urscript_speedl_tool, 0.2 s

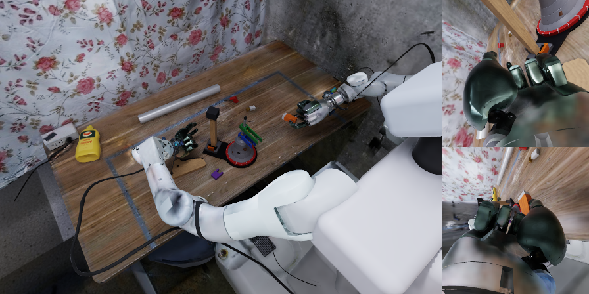R 312 884 793, -57 76 30, 61 14 78, 24, tips 43 -139 242, 43 -175 243, 37 -138 147, 59 -137 142, 72 -143 123. L -111 890 753, 71 -8 70, -1 99 12, 34, tips -34 149 231, -32 194 230, -9 153 138, 12 156 132, 27 165 118. Camera 1002, 0 81 59, 100 0 0

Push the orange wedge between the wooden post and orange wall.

speedl(in_tool([0.184, -0.180, -0.035, 0.36, -0.46, 0.54]), a=5) # right
rq_move(255) # right
set_thumb([0.000, 0.000, 0.000]) # right
set_index([0.000, 0.000, 0.000]) # right
set_middle([0.000, 0.000, 0.000]) # right
set_ring([0.000, 0.000, 0.000]) # right
set_little([0.000, 0.000, 0.000]) # right
speedl(in_tool([0.065, -0.092, -0.066, 0.55, -0.30, 0.12]), a=5) # left
rq_move(158) # left
set_thumb([0.000, 0.000, 0.000]) # left
set_index([0.000, 0.000, 0.000]) # left
set_middle([0.000, 0.000, 0.000]) # left
set_ring([0.000, 0.000, 0.000]) # left
set_little([0.000, 0.000, 0.000]) # left
